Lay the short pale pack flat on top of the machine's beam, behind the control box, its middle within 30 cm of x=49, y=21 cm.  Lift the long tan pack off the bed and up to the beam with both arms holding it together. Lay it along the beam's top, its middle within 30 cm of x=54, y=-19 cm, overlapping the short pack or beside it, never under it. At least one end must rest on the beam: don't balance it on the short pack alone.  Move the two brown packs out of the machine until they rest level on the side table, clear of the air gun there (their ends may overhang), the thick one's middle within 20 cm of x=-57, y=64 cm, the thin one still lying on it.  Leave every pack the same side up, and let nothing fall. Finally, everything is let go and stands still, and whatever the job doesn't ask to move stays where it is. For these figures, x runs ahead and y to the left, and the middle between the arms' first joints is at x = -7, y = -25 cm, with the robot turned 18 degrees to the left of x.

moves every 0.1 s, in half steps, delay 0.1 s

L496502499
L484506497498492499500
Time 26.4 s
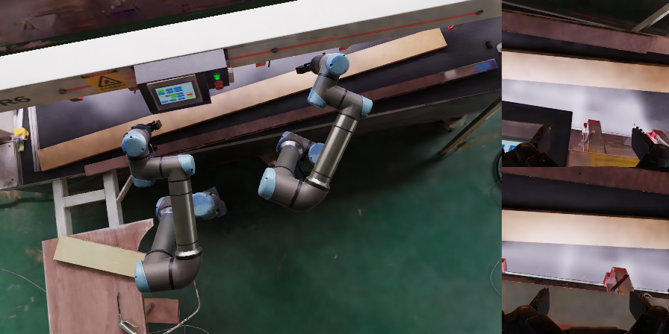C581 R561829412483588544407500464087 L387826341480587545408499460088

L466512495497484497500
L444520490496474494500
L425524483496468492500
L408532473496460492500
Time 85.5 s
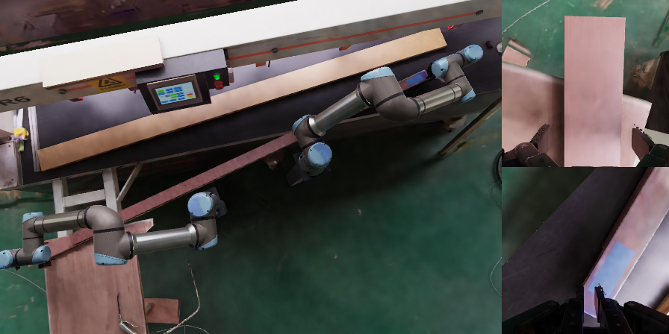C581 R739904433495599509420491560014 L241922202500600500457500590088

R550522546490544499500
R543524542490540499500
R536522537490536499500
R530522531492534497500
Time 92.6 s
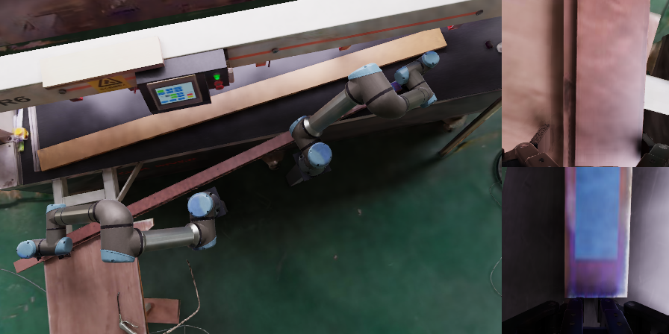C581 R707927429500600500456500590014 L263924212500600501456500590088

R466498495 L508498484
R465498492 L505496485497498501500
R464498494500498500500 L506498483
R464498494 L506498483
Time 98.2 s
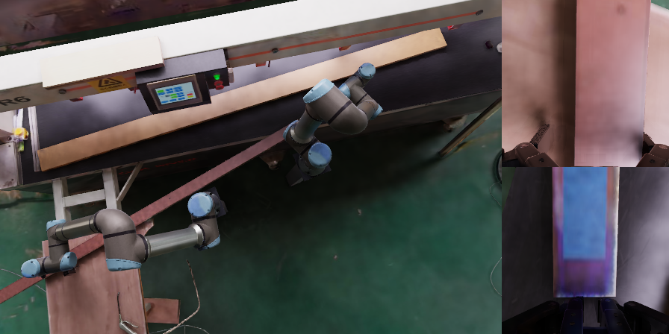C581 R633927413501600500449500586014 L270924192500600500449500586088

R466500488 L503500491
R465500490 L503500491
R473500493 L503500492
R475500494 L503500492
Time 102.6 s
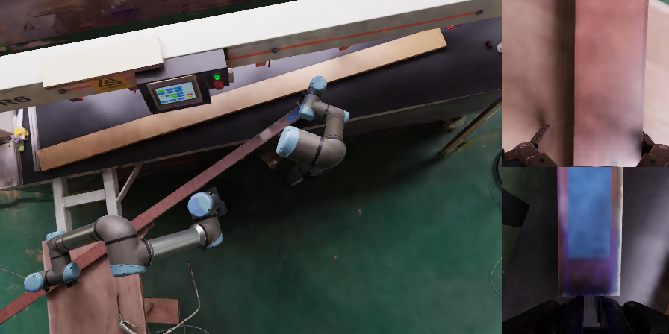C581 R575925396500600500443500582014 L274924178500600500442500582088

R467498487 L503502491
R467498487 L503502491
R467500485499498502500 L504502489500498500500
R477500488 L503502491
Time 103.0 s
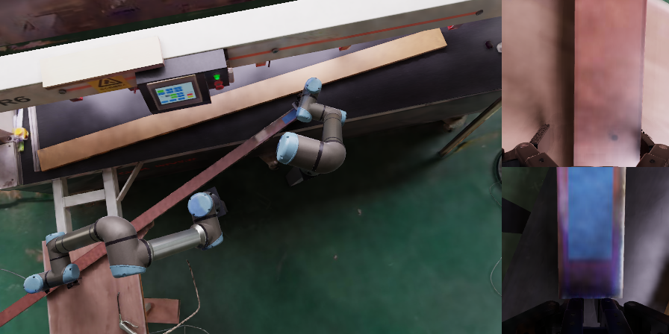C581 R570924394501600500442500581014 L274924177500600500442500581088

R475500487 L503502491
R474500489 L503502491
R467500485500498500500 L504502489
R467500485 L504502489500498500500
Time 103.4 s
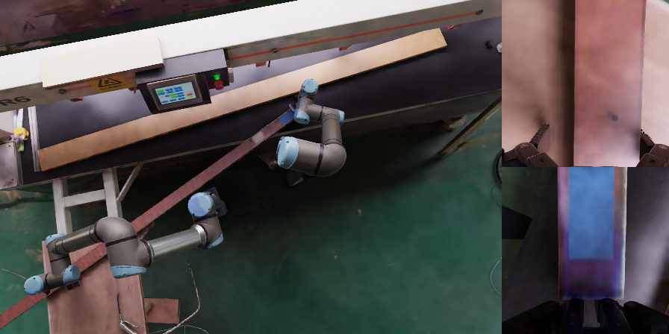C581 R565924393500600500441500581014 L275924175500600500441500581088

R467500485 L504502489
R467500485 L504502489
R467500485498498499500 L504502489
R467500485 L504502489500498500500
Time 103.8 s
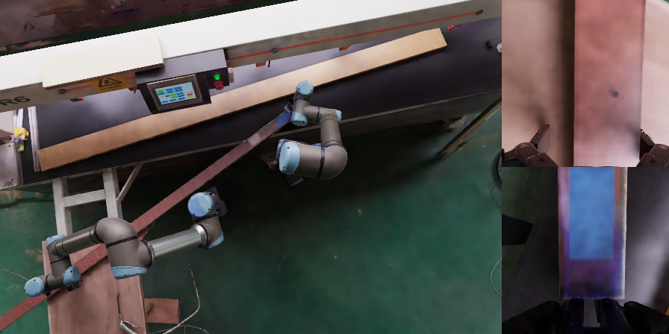C581 R560924390500600500441500580014 L275924174500600500440500580088

R476500490 L503502492
R478500490 L503502492
R476500490 L501502490
R469500485500498500500 L502500488
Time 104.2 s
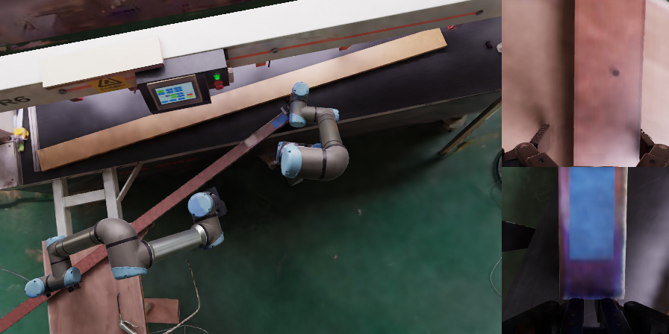C581 R555924388501600500440501580014 L276924173500600500440500580088

R469500485 L504502489500498500500
R467500485 L504502489
R469500485501498503500 L504502489
R467500487 L504502489501498498500
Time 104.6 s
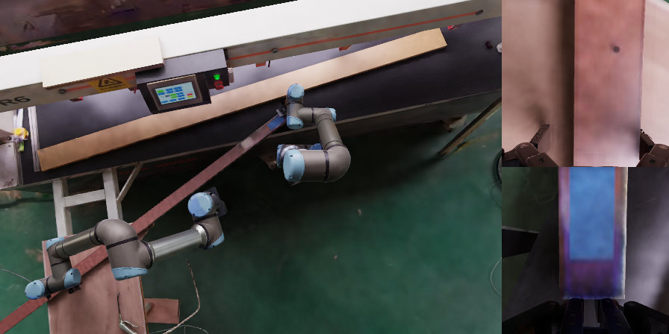C581 R550924386501600500439501579014 L276924171500600500439500579088

R468500487 L506502489
R474500489 L503502491
R478500490500498500500 L503502491
R475500487 L503502491500498500500
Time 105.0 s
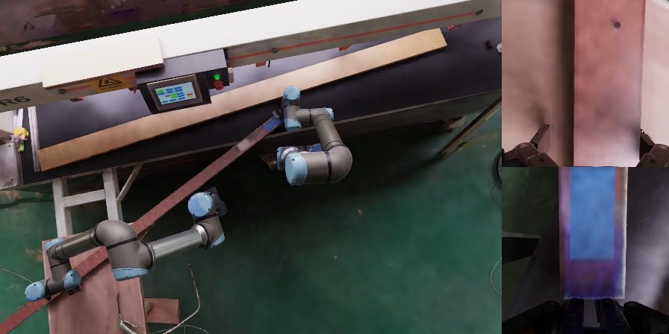C581 R545924384500600500439500579014 L276924169500600500439500579088

R469500485 L504502487
R469500485 L504502487
R469500485500498500500 L504502489
R469500485 L504502489500498500500
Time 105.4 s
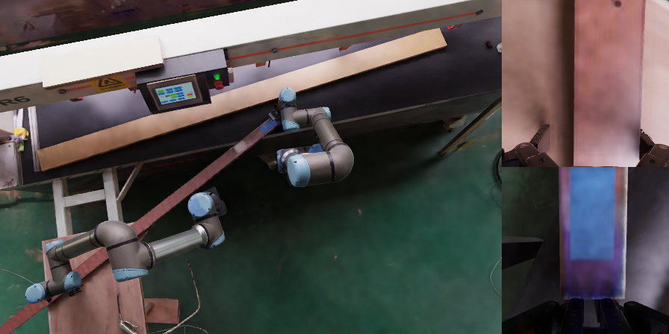C581 R540924382500600500438500578014 L277924168500600500438500578088

R469498485 L504502489
R469500485 L504502487
R477500488 L503502491
R477500488500498500500 L503502491498498499500
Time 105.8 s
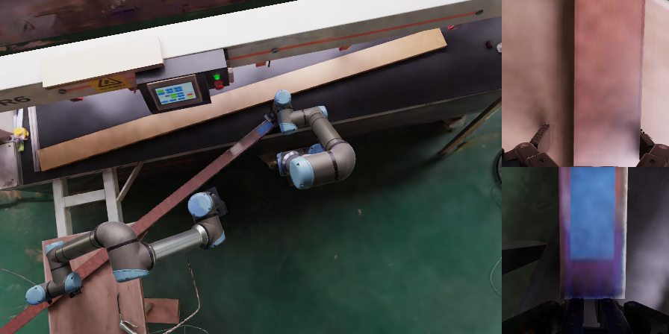C581 R535924379500600500437500578014 L277924166500600500437499578088

R476498490 L503502491
R469500485 L504502489
R469500485 L504502489
R470500483500498500500 L504502487501498498500
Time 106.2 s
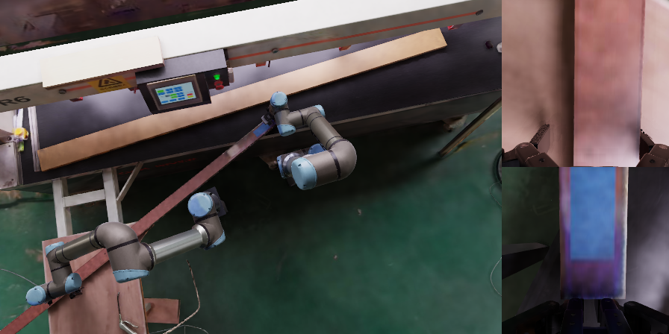C581 R530924377500600500437500578014 L278924165500600500437500577088

R470498483 L504502487
R470500483 L504502487
R469500485499498502500 L506502489
R478500490 L503502491
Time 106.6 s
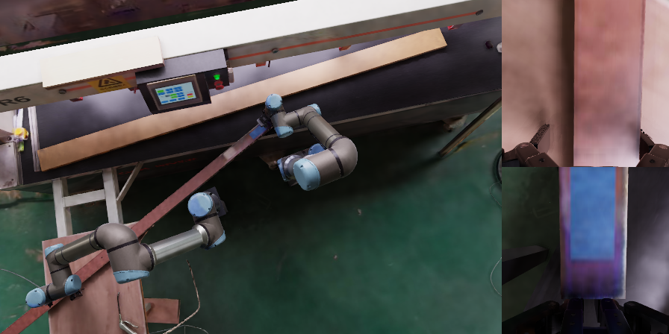C581 R525924374501600500436500577014 L278924163500600500436500577088

R479498489 L503502491500498500500
R475500487 L504502489
R468500483500498500500 L506502487
R468500483 L504502489
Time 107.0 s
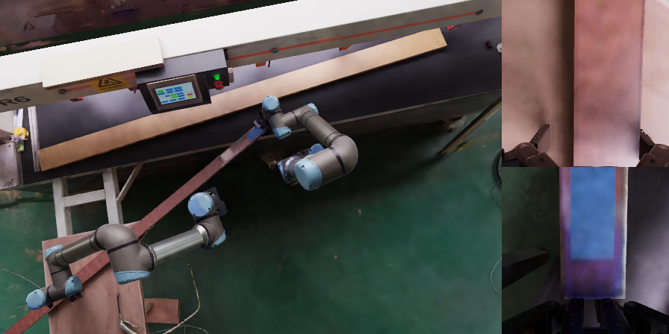C581 R521924372500600500436500576014 L279924161500600500435500576088

R470498483 L504502489500498500500
R470500483 L504502487
R470500483500498500500 L504502487
R470500483 L504502487500498500500
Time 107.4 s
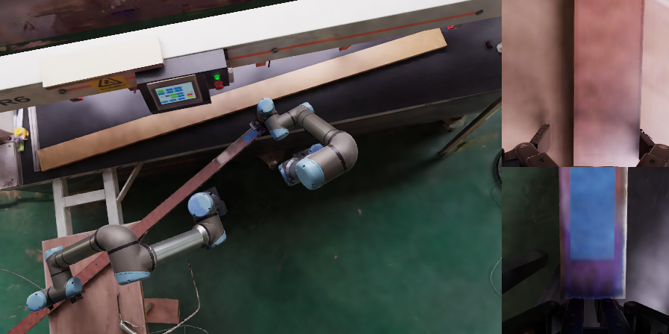C581 R515924369500600500435501576014 L279924160500600500435500576088

R479498489 L503502491
R479498489 L505502491
R477500486502498501500 L503502491
R470500482 L504502487501498498500
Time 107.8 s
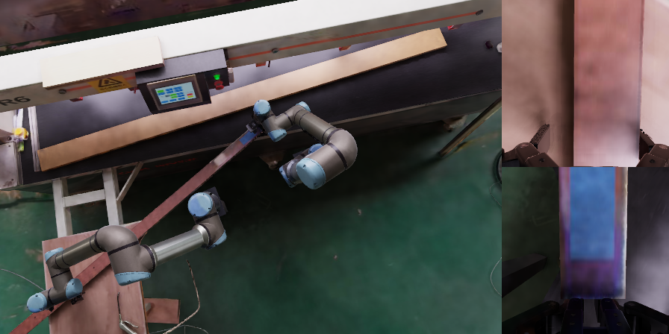C581 R511924367501600500434501575014 L279924158500600500434500575088

R470500482 L504502487
R470498482499498502500 L506504487
R470500482 L506504489500498500500
R468498481 L504502489
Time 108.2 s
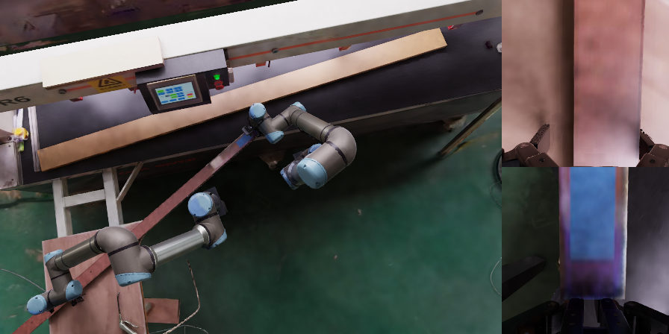C581 R506924363500600500433500575014 L280924156500600500434500575088

R468500481 L504502487
R477498488 L503502491
R479500487500498500500 L503502491500498500500
R477498486 L503502491
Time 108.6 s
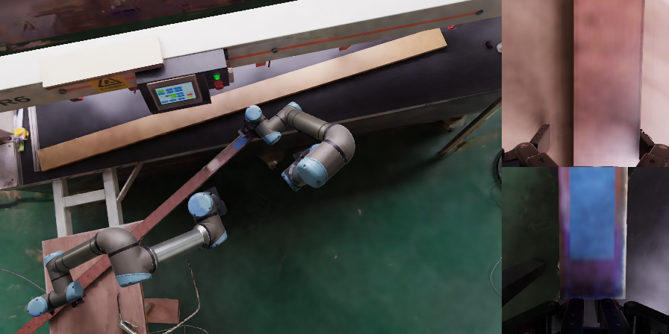C581 R502924361500600500433500574014 L280924155500600500433500574088

R471500480 L504502487
R470500482 L504502487
R471500480500498500500 L504502487500498500500
R470498482 L504502489
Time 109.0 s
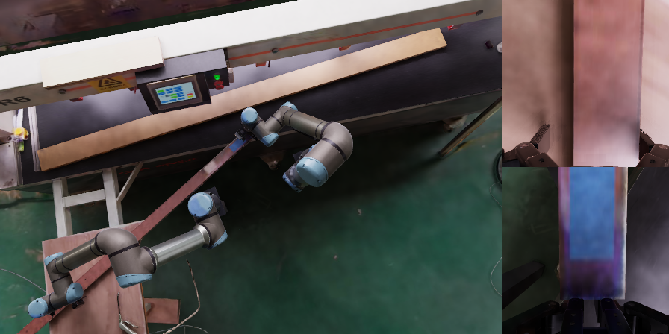C581 R497924358500600500433500574014 L281924153500600500433500574088

R471498480 L504502489
R471498480 L504502489501498498500
R480500485 L505502491
R479500487499498502500 L505502491
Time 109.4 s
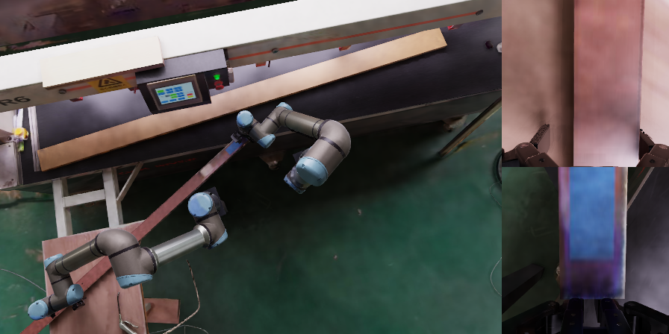C581 R492924354501600500432500573014 L281924152500600501432499573088

R478500484 L505502491
R471498480 L504502489
R471498480 L504504489498498499500
R471498480500498500500 L504502489
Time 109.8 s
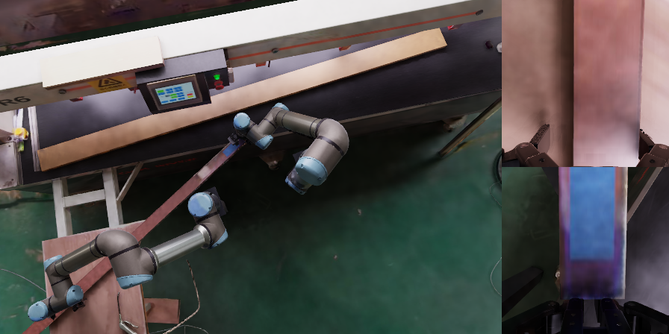C581 R488924351500600500431500573014 L282924150500600501431500573088

R472500478 L506502489
R472500478 L506502489
R474500478 L504502489
R480498485 L503502491500498500500
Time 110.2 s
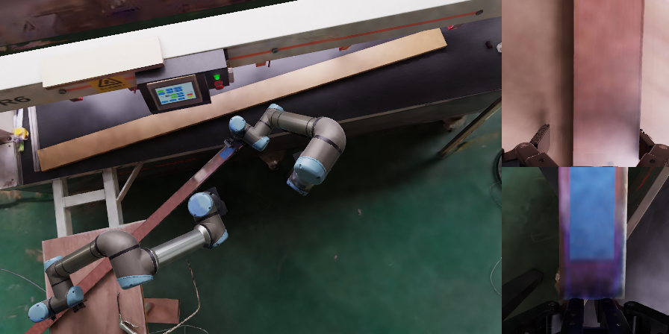C581 R484924348500600500431500572014 L282924149500600500431500572088

R480498485500498500500 L503502491
R479498482 L503502492
R472500478 L505502491
R474500476 L505502491
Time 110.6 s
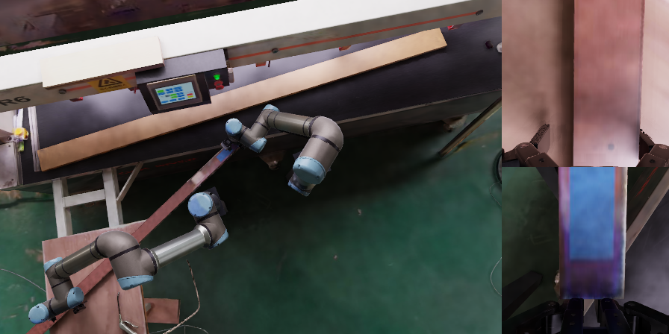C581 R480924345501600500430500572014 L282924147500600500430500572088

R474500478 L505502491
R474498478499498502500 L503502491500498500500
R474498478 L503502491
R472498476 L503502491
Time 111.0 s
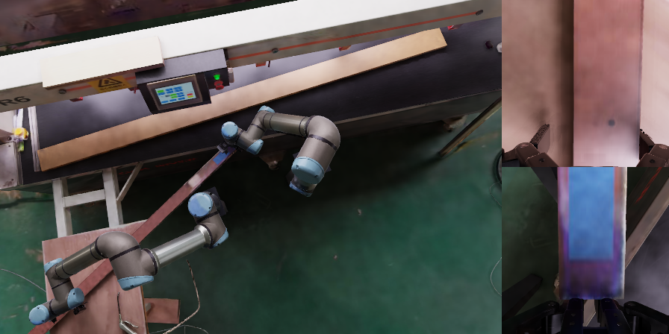C581 R475924341501600500430500571014 L283924146500600500430500571088

R479498482 L503502492
R480500483 L504502495
R481500481 L504502495
R474500476 L504502495
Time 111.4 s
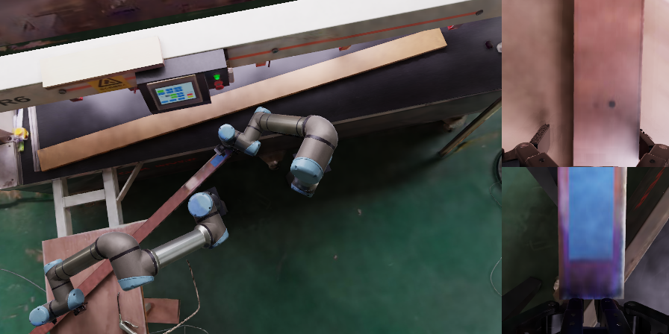C581 R472924338500600500430500571014 L283924145500600500430500571088

R474498476 L502502494
R474498476 L502502494
R475498475 L502502494501498498500
R475500475500498500500 L504502495
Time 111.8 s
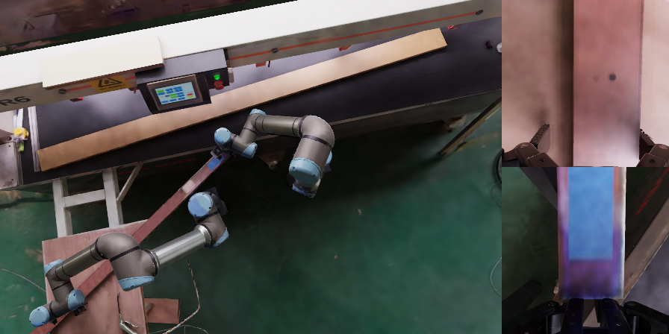C581 R468924334500600500430500571014 L283924145500600500430500571088

R474500476 L504502495
R480500483 L504502495
R499484497500494500500 L502482501
R514468509500488500500 L499464508
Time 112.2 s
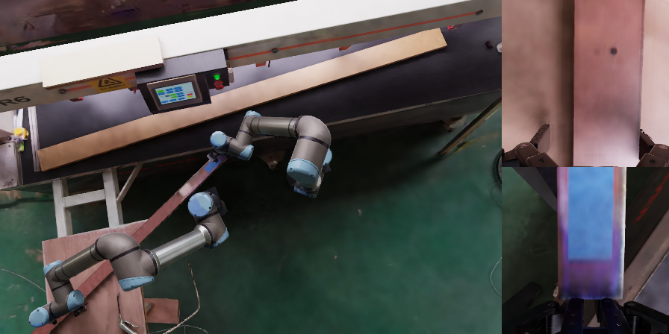C581 R464924330501600500429500570014 L283924144500600500429500571088

R533442520499478502500 L506428521
R549430525499474502500 L511406531
R566418529500468500500 L526394542
R573414529500466500500 L532398549
